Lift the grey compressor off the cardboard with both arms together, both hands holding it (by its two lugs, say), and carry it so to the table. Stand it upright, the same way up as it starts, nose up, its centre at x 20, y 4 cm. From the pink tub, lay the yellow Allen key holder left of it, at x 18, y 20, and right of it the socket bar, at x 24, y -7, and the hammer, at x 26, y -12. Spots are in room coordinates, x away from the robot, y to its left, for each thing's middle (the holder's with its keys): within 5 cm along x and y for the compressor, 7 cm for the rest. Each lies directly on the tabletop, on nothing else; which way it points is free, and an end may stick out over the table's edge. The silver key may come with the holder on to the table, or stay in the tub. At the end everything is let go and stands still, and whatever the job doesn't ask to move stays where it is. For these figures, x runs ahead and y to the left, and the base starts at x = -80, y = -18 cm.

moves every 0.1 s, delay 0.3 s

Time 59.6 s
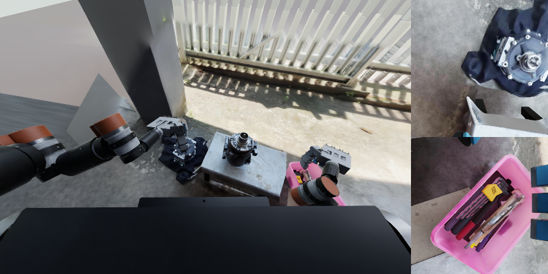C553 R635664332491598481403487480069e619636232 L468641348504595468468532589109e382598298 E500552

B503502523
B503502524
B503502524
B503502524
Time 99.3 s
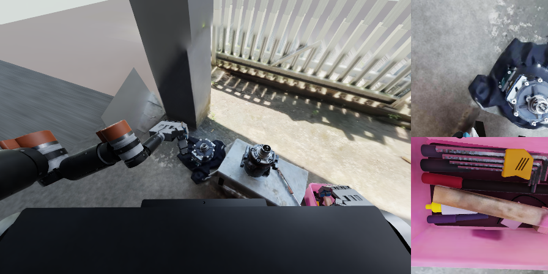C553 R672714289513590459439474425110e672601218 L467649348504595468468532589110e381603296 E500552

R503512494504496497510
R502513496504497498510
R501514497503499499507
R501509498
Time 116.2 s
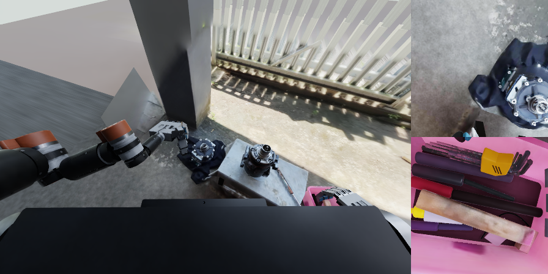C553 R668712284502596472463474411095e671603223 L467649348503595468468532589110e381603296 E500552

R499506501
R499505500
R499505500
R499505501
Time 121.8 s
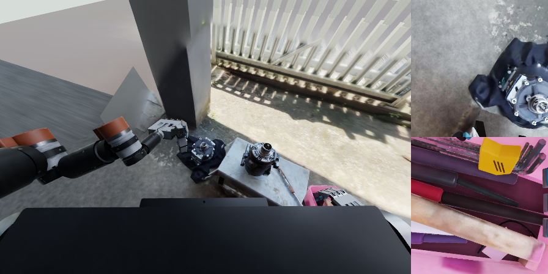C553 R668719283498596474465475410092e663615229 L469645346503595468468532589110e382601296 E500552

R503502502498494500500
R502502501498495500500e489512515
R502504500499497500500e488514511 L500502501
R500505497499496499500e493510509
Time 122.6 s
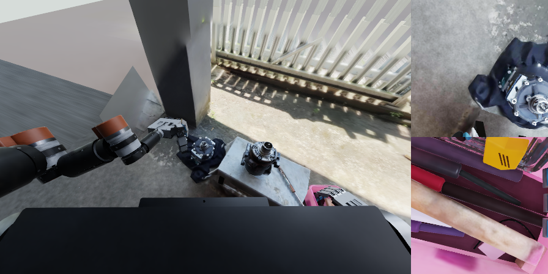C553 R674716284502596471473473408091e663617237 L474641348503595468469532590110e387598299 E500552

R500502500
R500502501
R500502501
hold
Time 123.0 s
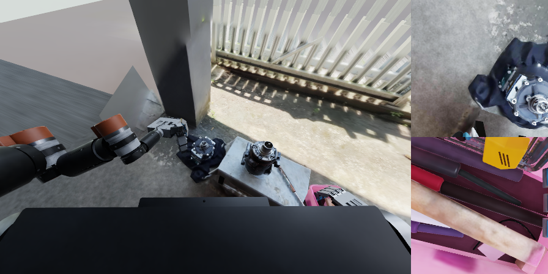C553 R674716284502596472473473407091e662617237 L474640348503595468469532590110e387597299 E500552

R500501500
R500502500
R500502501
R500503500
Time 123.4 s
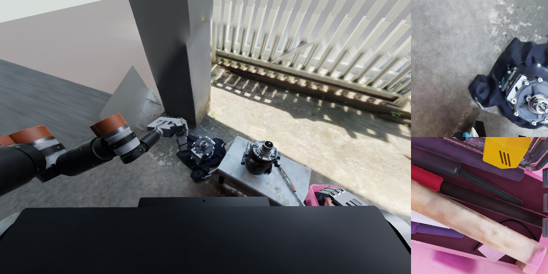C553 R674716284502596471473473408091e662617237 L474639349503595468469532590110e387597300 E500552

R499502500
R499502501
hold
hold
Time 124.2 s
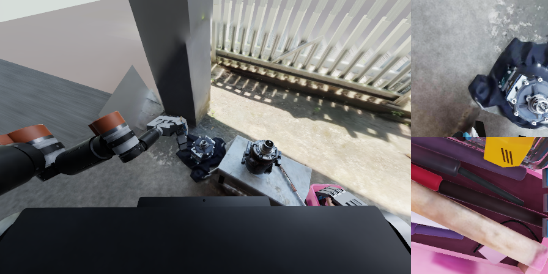C553 R670720282503596472474473407091e659621235 L469642345503595468468532589110e383600295 E500552

hold
hold
hold
R500502500
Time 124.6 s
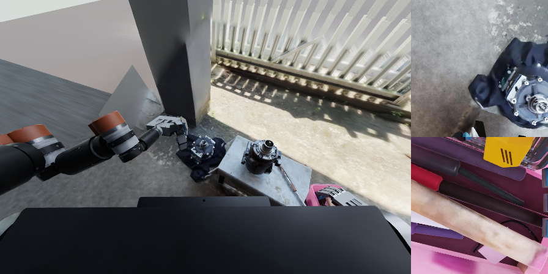C553 R670720282502596471475473407091e659621236 L469642345503595468468532589110e383600295 E500552

R500503500
R500503500
R500503500
R501503500
R501503500
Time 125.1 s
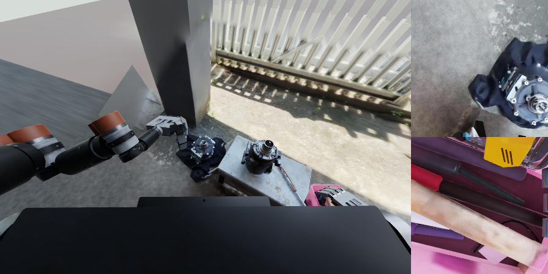C553 R670720282502596471475473407091e659622236 L469642344503595468468532589110e383600295 E500552

R500504500
R500504500
R500502500
R500502500
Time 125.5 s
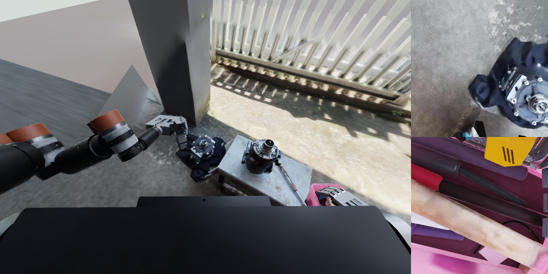C553 R670720282502596471475473407091e659621236 L469641345503595468468532589110e383600296 E500552

R500503500
R501502500
R501502500
hold
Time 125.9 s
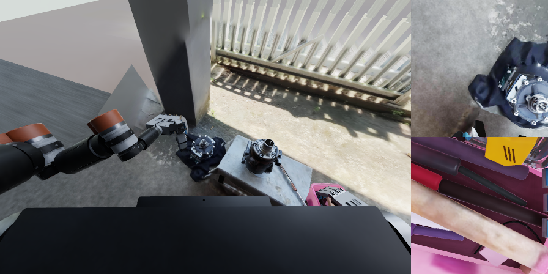C553 R667718285502596471474473407091e656619239 L467638349503595468469532590110e381597300 E500552

hold
R501498499499501500500
R501495497
R501494497
R502495497499500499500
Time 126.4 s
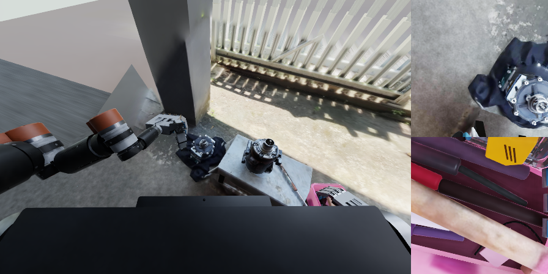C553 R667718285502596471474472407091e656619239 L467638349503595468469532590110e381597300 E500552

R502497496498500499507
R501497496499500500507
R501498496499501499508 L500502500
R501498495498501499506 L500502500
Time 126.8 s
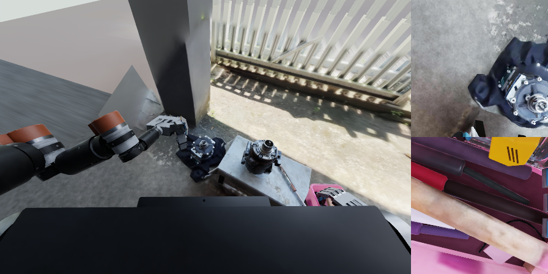C553 R670721281503595470474471408092e659621236 L469641345504595468468532589110e383600295 E500552

R501496495498501499509
R501497494497501498508e500489495
R497499495497501498510e512476486
R498496488496500499508e515476491
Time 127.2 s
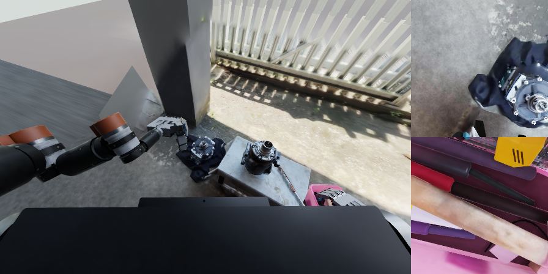C553 R675718280502595467472469409102e662617237 L474639349503595468469532590110e387596300 E500552

R501493497499502500510
R501497494498500499508 L500504499
R501499495 L500505500
R500497496499501500509 L500503500
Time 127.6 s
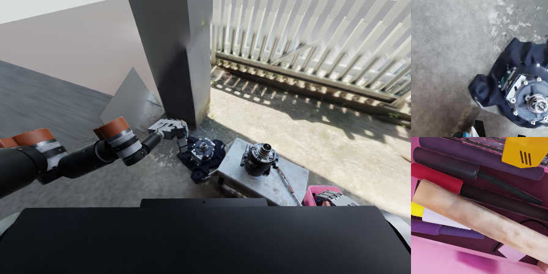C552 R673727282505593464471467410114e660623239 L471648349504595468468532589110e385604297 E500552

R500498496498501500509 L500504500
R500498496 L500503500
R501499497499501499500 L500502500
R501498497499501498508e495498501
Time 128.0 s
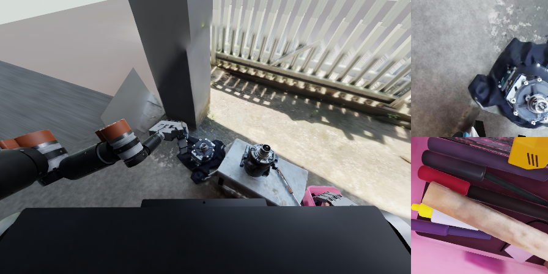C553 R669726278505592461470465411124e655621236 L467648348504595468468532589110e381602296 E500552

R501497496499500499508e484504506
R498498498
R500499496499500500500
R500499497
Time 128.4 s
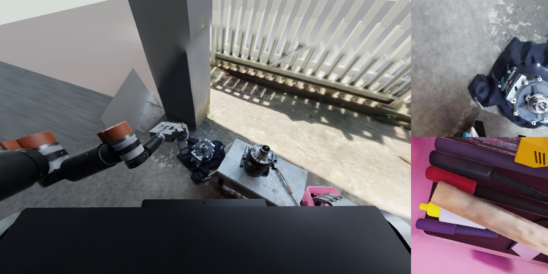C553 R670727276506592460468464412131e656620236 L467650348504595468468532589110e381603295 E500552

R500499498499501499500
R500499498499501499506
R499498498499500500506
R500500498
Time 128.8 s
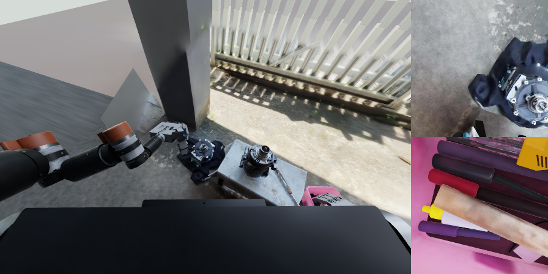C553 R670727275506591459468463413133e655621236 L467651348504595468468532589110e381604295 E500552

R500500498
R499499498500501499500
R498499498
R497499499
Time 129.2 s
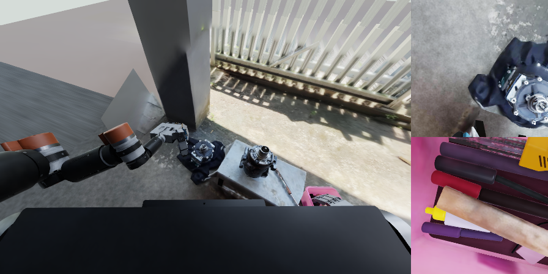C553 R672725270506591458468462413138e657618231 L470649344503595468468532589110e384601292 E500552

hold
R499500499500501500500
hold
hold
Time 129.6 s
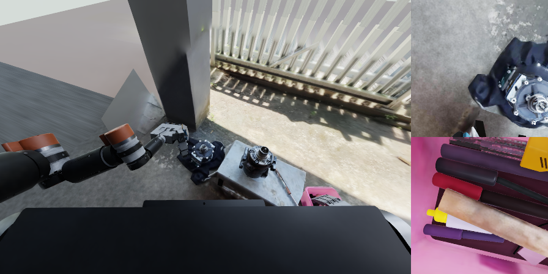C553 R672726270506591458467462414138e656619231 L470650344503595468468532589110e384601292 E500552

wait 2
R500500500
R499501500500499499500
R499502500
R499502499499499499500
hold
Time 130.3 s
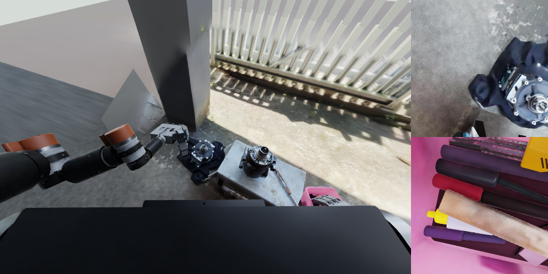C553 R671727269506591458466463414138e656619231 L470650344503595468468532589110e384601291 E500552

R499501499
R499501498
R499501498
R499500498
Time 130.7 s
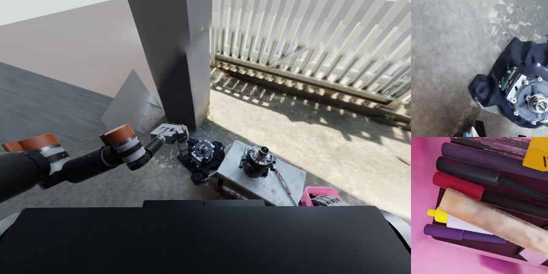C553 R671727269508590458466463414139e655619231 L470650344503595468468532589110e384602291 E500552

R499500498
R500500498
R500499498
R500498497
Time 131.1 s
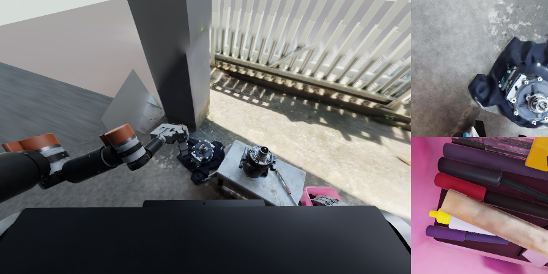C553 R671728268508590458466462414139e655619230 L470650344503595468468532589110e384602291 E500552

R500497497
R500497498
R500497499
R500497499
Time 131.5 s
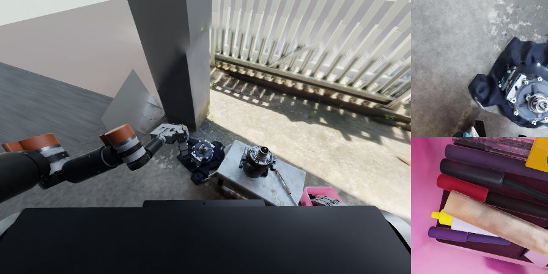C553 R671728267507590458467462413140e656619230 L470650344503595468468532589110e384601291 E500552

hold
hold
hold
hold
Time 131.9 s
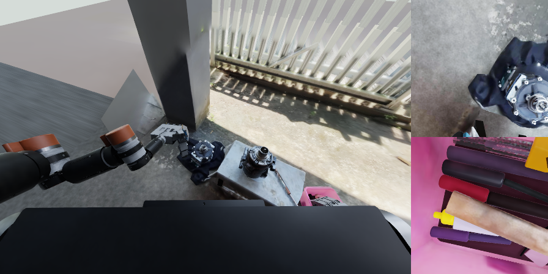C553 R671730270507590458467462413140e656622233 L470654347504595468468532589110e383605294 E500552

hold
R501499500
R502499499
R502499498
R502498499500499500500
R503498499
R503499499
R502499500
R502501500
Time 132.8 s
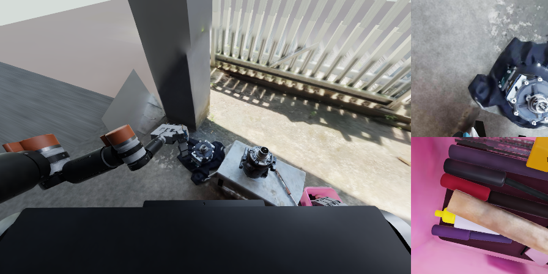C553 R672730270508590458468462413140e656622233 L470654347503595468468532589110e383605294 E500552

R502500499
R502500499
R502501500
R502501500
R503500500
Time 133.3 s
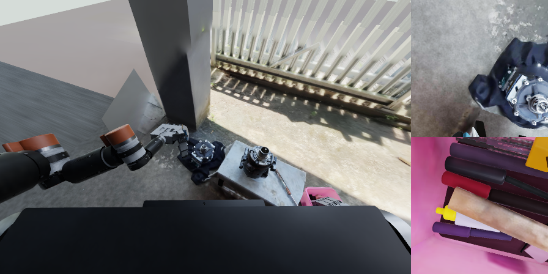C553 R673726266508590458468462413140e657618229 L470650344503595468469532589110e384602291 E500552

R503500500
R502500500
R502501500
R502501500
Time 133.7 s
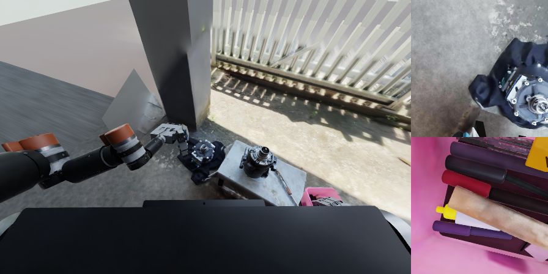C553 R673725266508590458468462413140e657618229 L470650344503595468469532589110e384601292 E500552

R502500500
hold
hold
hold
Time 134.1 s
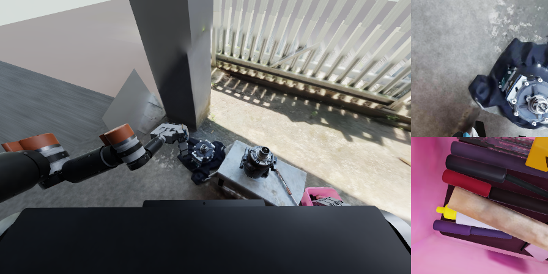C553 R674725266508590458468462413140e657618229 L470650344503595468469532589110e384601292 E500552

hold
R500500500500500499500
hold
R499498500500501497500
R498498500500501496500
R497497500499501496500
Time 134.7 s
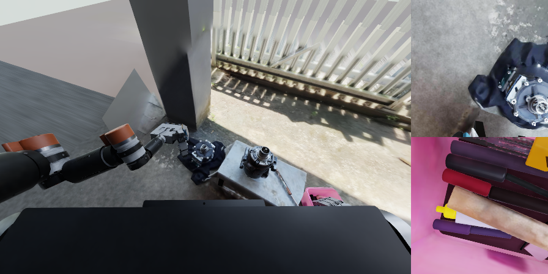C553 R674726266509590458467462413140e657618229 L470650344503595468468532590110e384601291 E500552

R498498500499501496500
R497497499500500496500 L500503499
R497498499500500496500 L500504500
R493501502499500497500e495493499 L500505500
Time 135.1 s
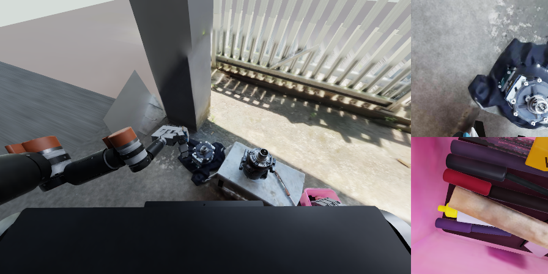C553 R673732271514589457464464414140e653623235 L469656349504595468468532589110e382605294 E500552

R497499501499501496500e490494501 L500505500e502496495
R498495498500501496500
R497500500500501496500 L500503500
R497500500499501497500 L500503500
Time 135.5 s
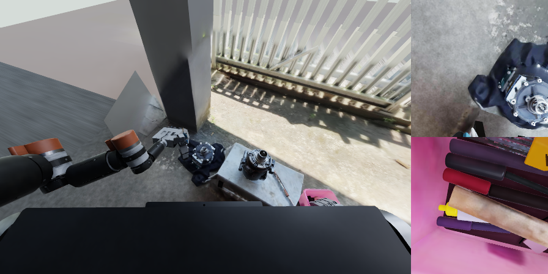C552 R674737269519588456461466414141e646630235 L471662347504595468468532589110e385609291 E500552

R497500500 L500503500
L500502500
hold
hold
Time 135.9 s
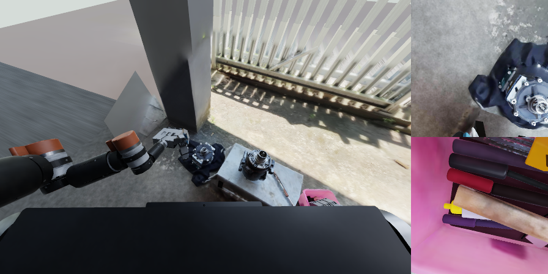C553 R672735266523587456458468415141e636631235 L470661345503595468468532589110e384608289 E500552

hold
R499500501
hold
R500500502
R500501503
R500500503
R501500503
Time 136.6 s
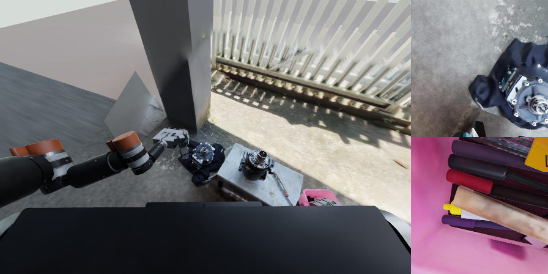C553 R672736267523587456458467415140e636632235 L470661345503595468468532589110e384608289 E500552

R501500504
R501500504501499501500
R501501502501498502500
R503501500501498504500
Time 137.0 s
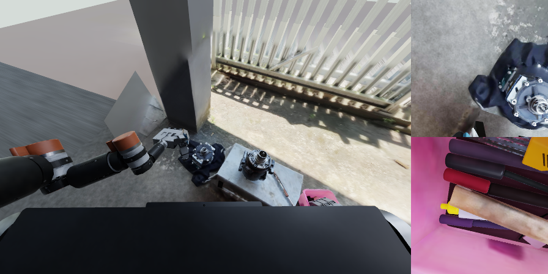C553 R672736268523587455458467415140e638631235 L470661345503595468468532589110e384608289 E500552

R503501501501498505500
R505500500501498504500
R503505501502497504500
R503505500502497504500
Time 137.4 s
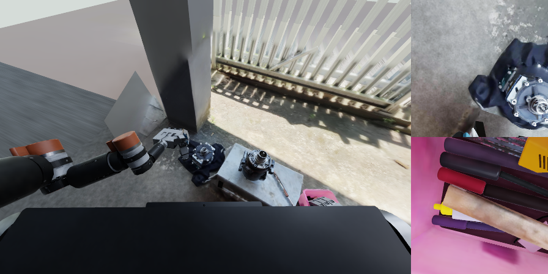C553 R672737269520588457462467414140e647628233 L470661345503595468469532589110e384608290 E500552

R503505500501498504500
R503504501501498504500 L500496500
R502504503501498503500 L500495500
R500505505501499502500 L500494499
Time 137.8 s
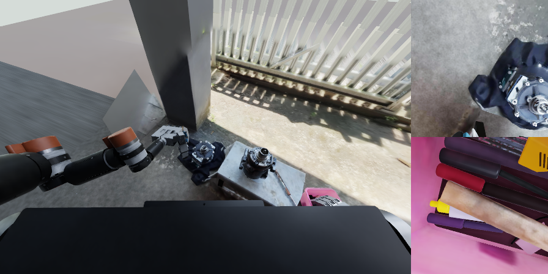C553 R674731271515590460468467411140e653624234 L470657347503595468468532589110e384606293 E500552

R499504508502499501493 L500493499
R499503509502499501493 L500494500
R499502505e506500499 L500495500
R499503504501500501493e506500498 L500496499
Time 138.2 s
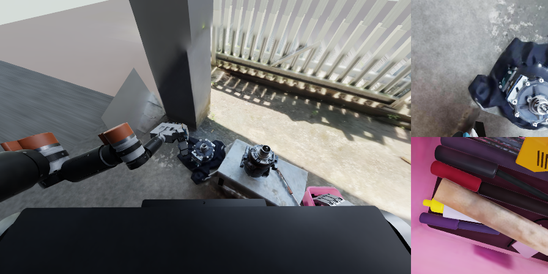C553 R671727274513592462472467410137e654622235 L467652348504595468468532589110e381604295 E500552

R499502505502500501493 L500495499
R499503505 L500498500
R498502505501500501494 L500498500
R499502505501500501493
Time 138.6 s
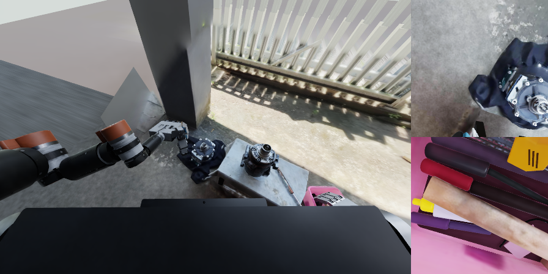C552 R675728278512593465473469409126e660623237 L471651348504595468468532589110e385605296 E500552

R499503505501500501500
R499502503
R500503503501499500494
R499502504501499500494
